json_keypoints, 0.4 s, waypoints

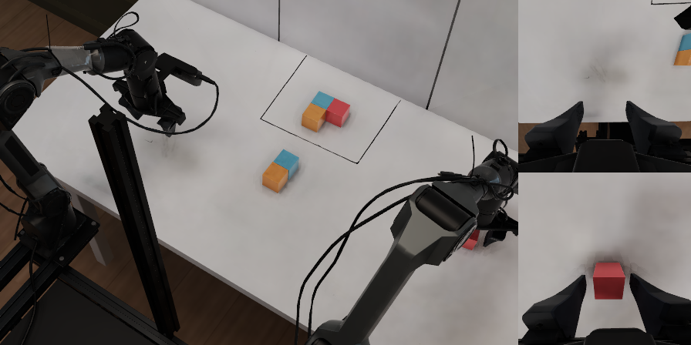R 420 -395 26, -3 1 -100, 18 -98 -1, 72. L 255 243 135, 7 -1 -100, -2 -100 1, 72. Camera -371 -396 1270, 47 29 -84, 53 -85 0
{"right": {"points": [423.6, -395.8, 145.6, 411.0, -350.1, 26.2, 428.0, -440.4, 25.1]}, "left": {"points": [247.1, 244.9, 255.2, 254.0, 197.2, 136.1, 256.1, 289.1, 134.9]}}

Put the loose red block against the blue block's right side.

{"right": {"points": [422.8, -395.6, 143.6, 416.6, -378.5, 23.8, 422.4, -412.0, 23.5]}, "left": {"points": [248.7, 245.8, 255.9, 253.6, 197.8, 136.9, 255.9, 289.2, 135.3]}}
